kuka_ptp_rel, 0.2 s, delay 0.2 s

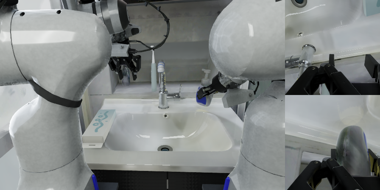R joints 15 19 -19 -140 134 144 -160, 550 -198 61, 70 32 -64, -47 88 -6, 55. L joints 15 -7 -25 -153 -21 164 24, 489 129 168, 31 -10 -95, 28 96 -1, 58. Camera -305 -6 375, 94 9 -34, 8 -100 -5

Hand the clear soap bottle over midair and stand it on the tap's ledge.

R: PTP_REL {A1 4.07, A2 1.18, A3 -4.02, A4 0.03, A5 -0.14, A6 -1.54, A7 1.13}
R: GRIP(14.8)
L: PTP_REL {A1 0.83, A2 0.94, A3 -0.22, A4 0.27, A5 3.03, A6 0.17, A7 -2.99}
L: GRIP(57.5)
